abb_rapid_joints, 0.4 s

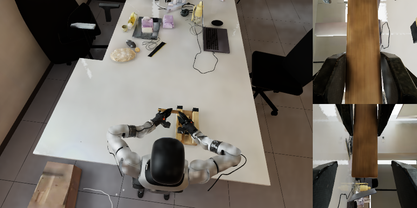R joints -49 -71 86 -20 -14 12 -33, 334 -73 157, 76 65 -2, 2 1 100, 48. L joints -60 48 -89 -12 13 23 25, 359 -22 157, 71 -71 -2, -1 2 -100, 26. Camera -146 40 1057, 52 3 -86, 9 -100 3
T_ROB_R: MoveAbsJ [-49.4,-70.7,86.2,-20.0,-14.4,12.5,-32.6], vmax, fine, tool0;
T_ROB_R: g_MoveTo 47.7;
T_ROB_L: MoveAbsJ [-59.7,47.6,-88.9,-11.8,12.7,23.4,24.8], vmax, fine, tool0;
T_ROB_L: g_MoveTo 26.0;

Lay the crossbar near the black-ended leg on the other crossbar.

T_ROB_R: MoveAbsJ [-50.7,-67.2,85.5,-18.0,-13.3,14.3,-31.0], vmax, fine, tool0;
T_ROB_R: g_MoveTo 47.5;
T_ROB_L: g_MoveTo 0.0;
